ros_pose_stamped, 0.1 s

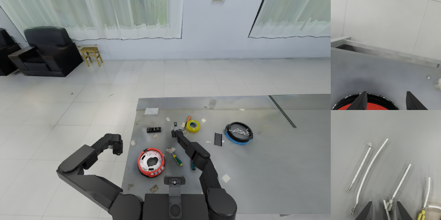R 692 -38 22, 66 14 -74, 21 -98 0, 24. L 392 416 188, -4 17 -98, 98 21 0, 39. Camera -91 21 1158, 69 3 -72, 2 -100 -2
right_pose: {position: {x: 0.6922, y: -0.0383, z: 0.0221}, orientation: {x: -0.926, y: -0.100, z: -0.362, w: 0.038}}
right_gripper: {position: 0.0237}
left_pose: {position: {x: 0.3916, y: 0.4157, z: 0.1876}, orientation: {x: -0.626, y: -0.774, z: -0.056, w: 0.068}}
left_gripper: {position: 0.0393}

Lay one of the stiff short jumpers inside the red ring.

right_pose: {position: {x: 0.6966, y: -0.0431, z: 0.0176}, orientation: {x: -0.928, y: -0.097, z: -0.358, w: 0.033}}
right_gripper: {position: 0.0233}
left_pose: {position: {x: 0.3916, y: 0.4156, z: 0.1877}, orientation: {x: -0.626, y: -0.774, z: -0.056, w: 0.068}}
left_gripper: {position: 0.0404}
